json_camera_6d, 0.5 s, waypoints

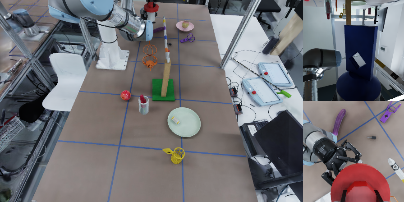R 1 -754 1231, -3 55 84, 78 53 -32, 53. L -3 -704 1305, 24 56 -79, 97 -19 16, 65. Camera 996, 2 -57 -82
{"right": {"position": [0.001, -0.754, 1.231], "rotation": [0.620, -0.647, 0.443, 0.784, 0.532, -0.321], "gripper": 0.053}, "left": {"position": [-0.003, -0.704, 1.305], "rotation": [0.062, 0.806, 0.588, 0.969, -0.190, 0.157], "gripper": 0.065}}

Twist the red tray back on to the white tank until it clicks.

{"right": {"position": [0.000, -0.752, 1.240], "rotation": [0.611, -0.653, 0.447, 0.791, 0.524, -0.315], "gripper": 0.013}, "left": {"position": [-0.003, -0.704, 1.306], "rotation": [0.062, 0.806, 0.588, 0.969, -0.190, 0.158], "gripper": 0.025}}
